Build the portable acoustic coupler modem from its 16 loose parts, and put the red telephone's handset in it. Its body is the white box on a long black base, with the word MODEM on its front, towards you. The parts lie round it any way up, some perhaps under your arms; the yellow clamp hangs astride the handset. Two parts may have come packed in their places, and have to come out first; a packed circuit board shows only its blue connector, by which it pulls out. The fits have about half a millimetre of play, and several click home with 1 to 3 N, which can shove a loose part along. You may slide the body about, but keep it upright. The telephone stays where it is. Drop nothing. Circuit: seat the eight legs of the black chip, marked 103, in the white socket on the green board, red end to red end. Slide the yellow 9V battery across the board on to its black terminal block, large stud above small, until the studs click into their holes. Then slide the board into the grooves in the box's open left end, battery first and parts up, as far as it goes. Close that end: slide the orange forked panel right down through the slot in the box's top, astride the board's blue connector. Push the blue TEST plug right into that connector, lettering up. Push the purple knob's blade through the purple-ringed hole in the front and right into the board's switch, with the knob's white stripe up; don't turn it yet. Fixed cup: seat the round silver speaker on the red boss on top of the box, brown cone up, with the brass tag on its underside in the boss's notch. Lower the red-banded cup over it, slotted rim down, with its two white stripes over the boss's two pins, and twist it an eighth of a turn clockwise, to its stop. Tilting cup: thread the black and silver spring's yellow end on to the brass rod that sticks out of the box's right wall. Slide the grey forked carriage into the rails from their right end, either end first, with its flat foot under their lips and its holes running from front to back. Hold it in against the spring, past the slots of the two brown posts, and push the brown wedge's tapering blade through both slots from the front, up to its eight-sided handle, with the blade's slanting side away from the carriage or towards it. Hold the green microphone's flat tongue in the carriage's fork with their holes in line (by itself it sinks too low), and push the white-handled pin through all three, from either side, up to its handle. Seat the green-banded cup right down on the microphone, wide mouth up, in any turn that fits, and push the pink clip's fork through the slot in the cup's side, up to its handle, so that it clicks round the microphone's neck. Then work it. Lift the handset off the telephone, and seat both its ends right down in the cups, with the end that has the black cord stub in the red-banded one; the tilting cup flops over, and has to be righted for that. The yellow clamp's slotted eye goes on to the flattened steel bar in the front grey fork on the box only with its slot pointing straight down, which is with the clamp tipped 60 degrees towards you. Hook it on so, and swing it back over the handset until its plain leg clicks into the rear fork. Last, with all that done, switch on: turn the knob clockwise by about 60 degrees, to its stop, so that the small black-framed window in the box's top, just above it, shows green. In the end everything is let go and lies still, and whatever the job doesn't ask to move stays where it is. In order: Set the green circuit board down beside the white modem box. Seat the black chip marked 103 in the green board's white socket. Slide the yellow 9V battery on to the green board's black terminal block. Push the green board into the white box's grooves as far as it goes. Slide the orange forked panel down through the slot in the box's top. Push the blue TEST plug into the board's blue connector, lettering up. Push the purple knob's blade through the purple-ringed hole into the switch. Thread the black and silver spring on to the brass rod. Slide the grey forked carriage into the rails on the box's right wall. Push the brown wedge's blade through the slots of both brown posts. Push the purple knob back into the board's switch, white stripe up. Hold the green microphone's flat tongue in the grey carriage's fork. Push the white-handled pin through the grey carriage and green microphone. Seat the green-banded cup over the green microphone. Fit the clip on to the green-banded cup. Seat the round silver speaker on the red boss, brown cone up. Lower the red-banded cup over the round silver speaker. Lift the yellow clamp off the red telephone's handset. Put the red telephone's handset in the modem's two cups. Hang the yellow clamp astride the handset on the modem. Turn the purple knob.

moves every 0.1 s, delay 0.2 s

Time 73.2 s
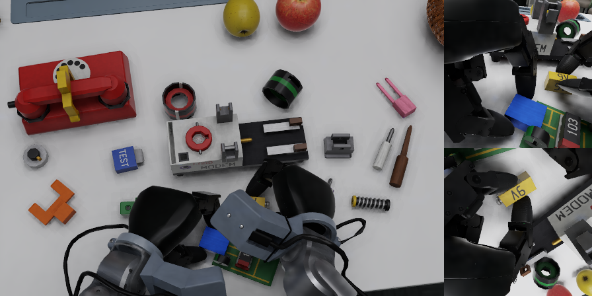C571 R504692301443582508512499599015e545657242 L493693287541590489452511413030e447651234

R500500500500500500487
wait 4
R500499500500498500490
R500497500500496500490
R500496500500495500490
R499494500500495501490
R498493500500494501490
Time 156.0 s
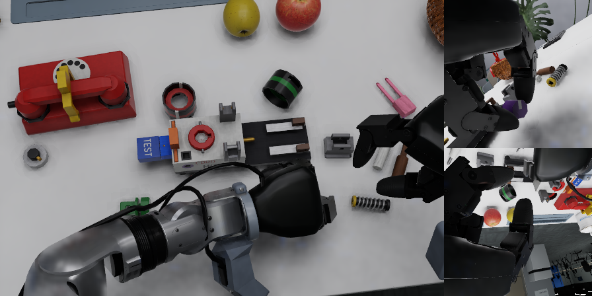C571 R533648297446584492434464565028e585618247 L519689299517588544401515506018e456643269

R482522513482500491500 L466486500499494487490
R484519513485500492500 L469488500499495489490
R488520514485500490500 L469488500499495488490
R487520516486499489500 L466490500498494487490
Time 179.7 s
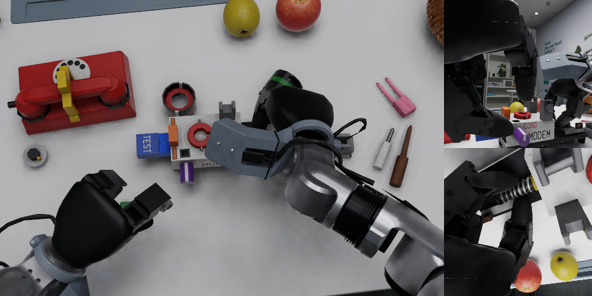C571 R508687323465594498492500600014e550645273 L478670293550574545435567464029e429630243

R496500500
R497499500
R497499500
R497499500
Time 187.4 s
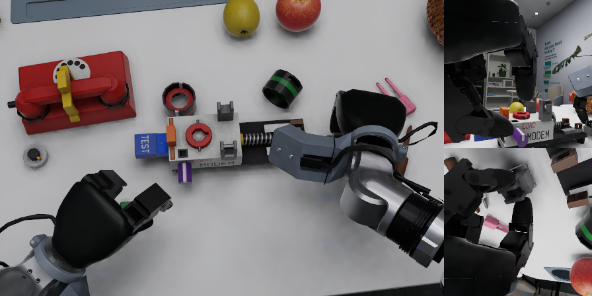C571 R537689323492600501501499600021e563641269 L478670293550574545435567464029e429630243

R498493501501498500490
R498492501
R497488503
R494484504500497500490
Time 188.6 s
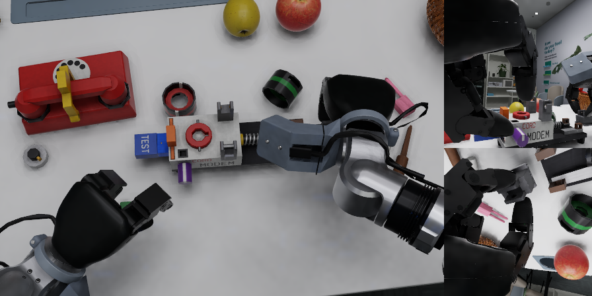C571 R532683324493600501494499600021e562638273 L478670293550574545435567464029e429630243

R497505500
R499503500
hold
hold
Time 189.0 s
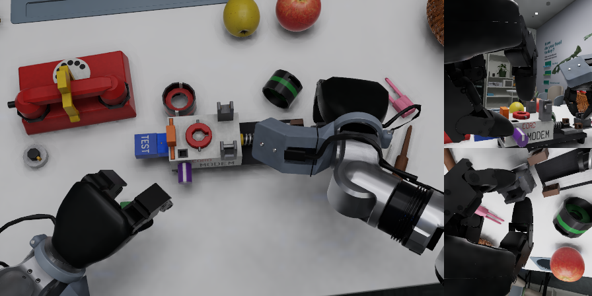C571 R531685325493600501493498600021e561639273 L478670293550574545435567464029e429630243

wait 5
R498499501
R497499501499501500490
R496499500
R497499500
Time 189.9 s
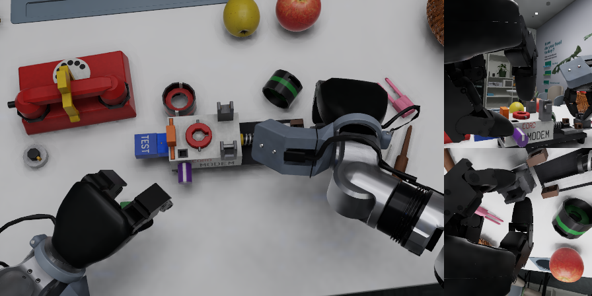C571 R530685325492600501493498600021e560640273 L478670293550574545435567464030e429630243

R496499500
R496499500
R496499501
R497499500
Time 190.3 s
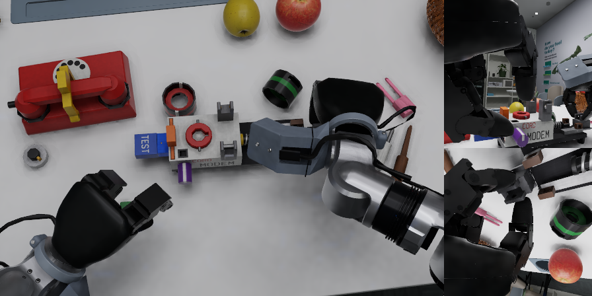C571 R529685324492600500494499600021e560640273 L478670293550574545435567464030e429630243

R496499500
R496499500
R495500500
R494500500
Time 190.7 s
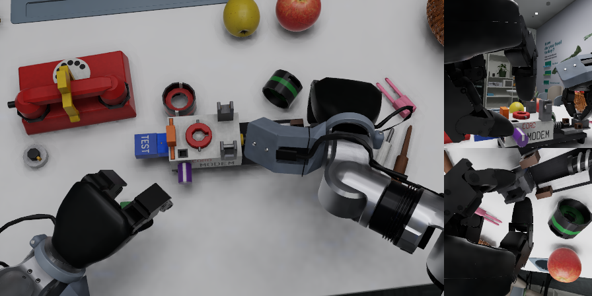C571 R528685325493600501494499600021e559640274 L478670293550574545435567464030e429630243

R496500500
R496500500
R496500500
R496500500
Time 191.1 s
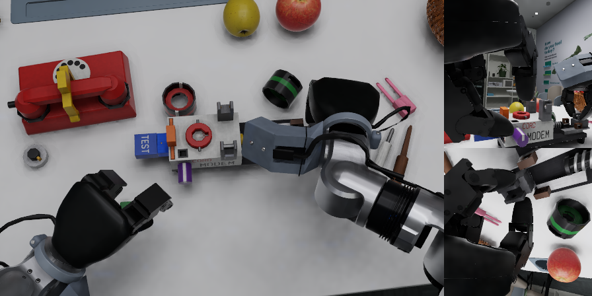C571 R528685325493600501495499600021e558640274 L478670293550574545435567464030e429630243

R496500500
R496500500
R496500500
R496500500
R496500500
R496500500
R496500500
R496500499
R496500499
R494500500500498500508
R492500499
R491500500
R490500499
R491500499
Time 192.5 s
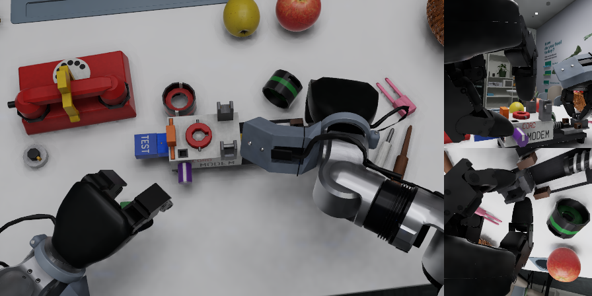C571 R526685325494600501494499600021e557640274 L478670293550574545435567464030e429630243

hold
hold
hold
R498500500
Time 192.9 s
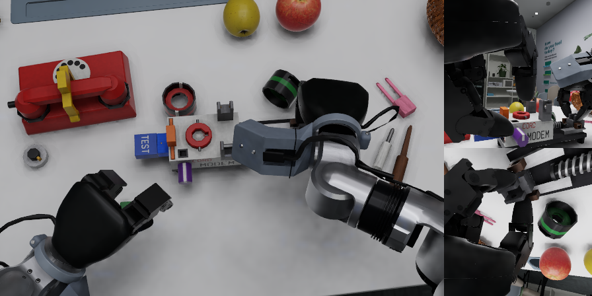C571 R525685324493600501493498600021e556640275 L478670293550574545435567464030e429630243

R495500500499501499500
R496500500
R495500500
R494500500
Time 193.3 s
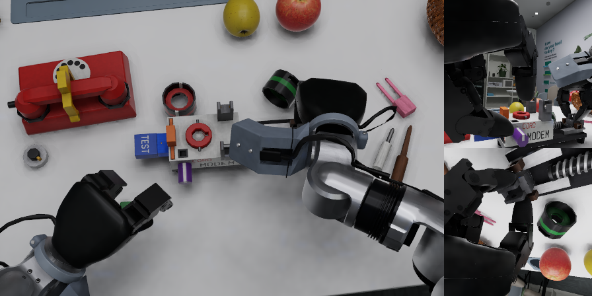C571 R523685324493600500494499600021e555640275 L478670293550574545435567464030e429630243

R495500500
R496500501
R495500500
R496500500
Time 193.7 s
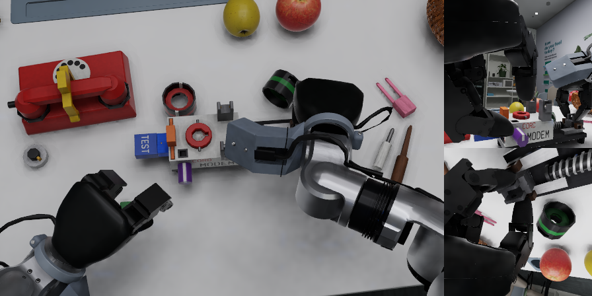C571 R523685324495600500495500600021e554640276 L478670293550574545435567464030e429630243

R496500500
R496500500
R496500500
R497500500
R497500500
R497500500
R498500500
R498500500
R498500500
hold
R498500500
R498500500
R498500500
R498500500
R495500500
R493500500
R491500500
R489500499
R488500498
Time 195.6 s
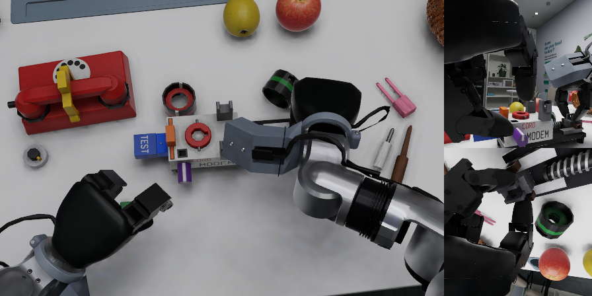C571 R522685325495600501496499600021e553641276 L478670293550574545435567464030e429630243

R487500498
R488500498
R489500498
R492500498
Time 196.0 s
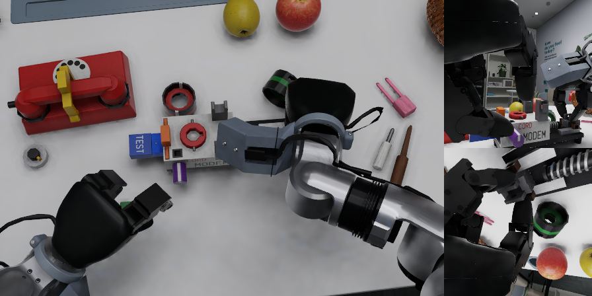C571 R520685325495600501496499600021e552641277 L478670293550574545435567464030e429630243

R493500499
R493500499
R494500499
R495500498
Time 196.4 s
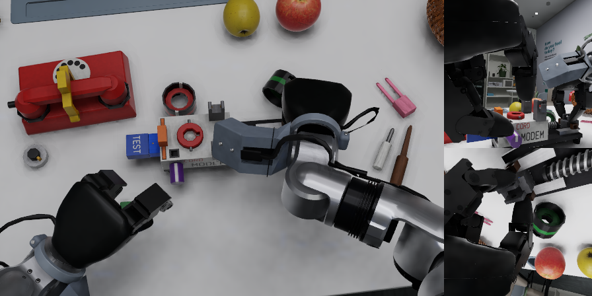C571 R519685325495600501496499600021e551641277 L478670293550574545435567464030e429630243

R496500499
R497500499
R497500499
hold
